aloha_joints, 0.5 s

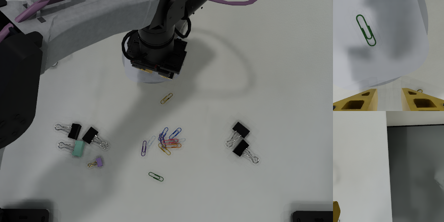R joints -13 77 97 -83 -6 -12, 277 -358 314, 46 -1 -89, 1 -100 1, 94. L joints -44 125 96 -63 0 -25, 294 25 40, -2 2 -100, -32 -95 -1, 21. Camera -3 -3 695, 31 2 -95, 1 -100 -1
[-0.769, 2.188, 1.683, -1.092, 0.005, -0.440, 0.22, -0.231, 1.349, 1.698, -1.449, -0.099, -0.215, 1.00]

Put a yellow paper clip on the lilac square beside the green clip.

[-0.886, 2.118, 1.538, -1.007, -0.002, -0.081, 0.22, -0.231, 1.349, 1.698, -1.449, -0.099, -0.215, 1.00]
